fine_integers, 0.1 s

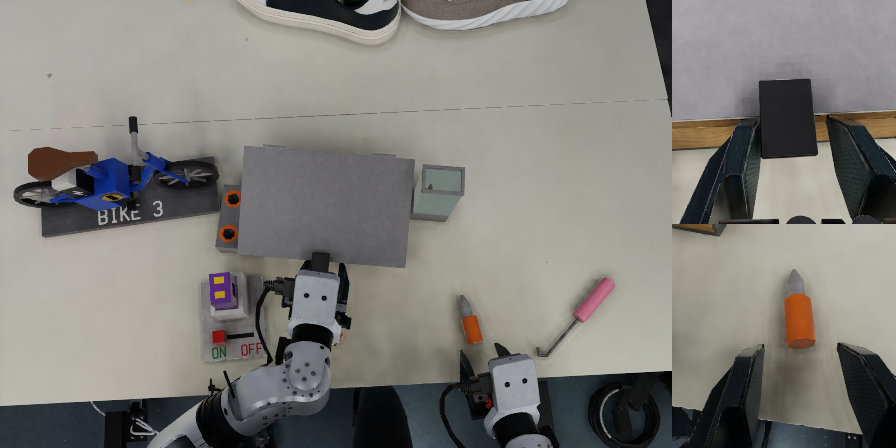R 172 -237 31, 81 14 -57, 17 -99 -1, 43. L 291 -37 56, 89 -16 -43, -18 -98 -1, 35. Camera 133 -46 835, 27 -1 -96, -3 -100 0
17242,-23659,3088,-26987,-2257,-14191,4312,29090,-3699,5648,25732,-2342,16245,3545

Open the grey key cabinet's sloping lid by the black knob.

17241,-23656,3092,-26974,-2245,-14206,4242,28747,-3253,9526,23957,-3590,17178,3636
